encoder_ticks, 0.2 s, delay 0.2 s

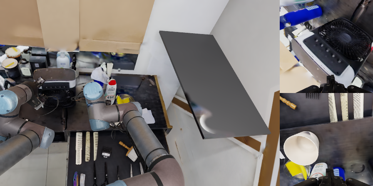R joints 119 -59 84 -136 -103 18, 635 122 182, 43 -3 -90, -14 99 -10, 0. L joints 85 -88 128 -185 -83 -58, 602 415 278, 82 5 -58, -50 57 -66, 0. Camera 1 5 1121, 64 -7 -76, 16 -96 22
3400,1371,3002,502,873,2247,0,3011,1051,3505,-52,1106,1389,0

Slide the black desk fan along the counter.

3400,1371,3002,502,873,2247,0,3060,1223,3572,-410,1106,1202,0
